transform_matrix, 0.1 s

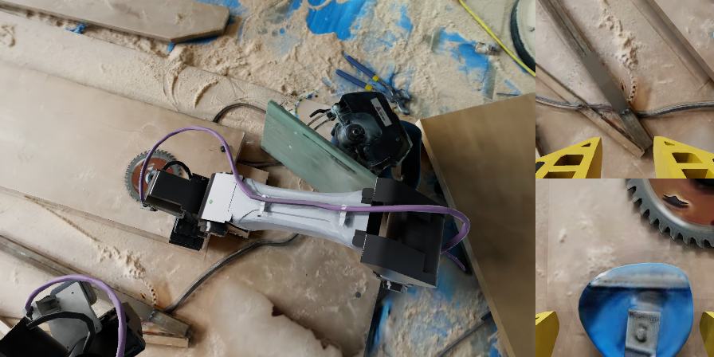R 347 51 71, 32 26 -91, 61 -79 -2, 86. L 246 233 205, 40 -3 -91, -8 -100 0, 29. Camera 152 1 769, 21 -16 -96, -62 -78 0
right matrix: 0.727 0.607 0.321 0.347 0.547 -0.794 0.263 0.051 0.415 -0.015 -0.910 0.071; gripper: 0.086
left matrix: 0.911 -0.079 0.405 0.246 -0.073 -0.997 -0.030 0.233 0.406 -0.002 -0.914 0.205; gripper: 0.029

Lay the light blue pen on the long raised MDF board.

right matrix: 0.733 0.595 0.331 0.346 0.533 -0.804 0.264 0.045 0.423 -0.017 -0.906 0.115
left matrix: 0.911 -0.081 0.405 0.246 -0.074 -0.997 -0.032 0.233 0.406 -0.001 -0.914 0.205; gripper: 0.028
